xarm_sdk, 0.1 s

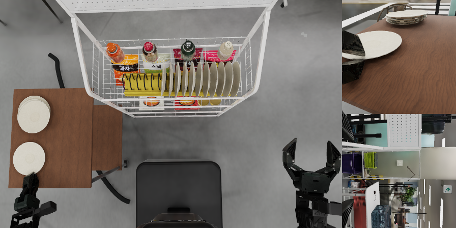R 319 -410 365, 100 -10 -1, -10 -100 0, 94. L 147 664 12, 77 24 -59, -56 -19 -81, 5. Camera 313 -10 1097, 10 3 -99, -1 -100 -4
right.set_servo_cartesian([318.7, -409.6, 364.9, 162.7, -89.7, 11.7])
right.set_gripper_position(850)
left.set_servo_cartesian([147.0, 663.9, 12.2, -126.1, -0.6, -72.3])
left.set_gripper_position(43)

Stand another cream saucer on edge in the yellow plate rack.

right.set_servo_cartesian([318.8, -409.4, 364.7, 165.3, -89.6, 9.1])
left.set_servo_cartesian([150.2, 648.3, 30.6, -126.1, -0.9, -72.2])
left.set_gripper_position(0)
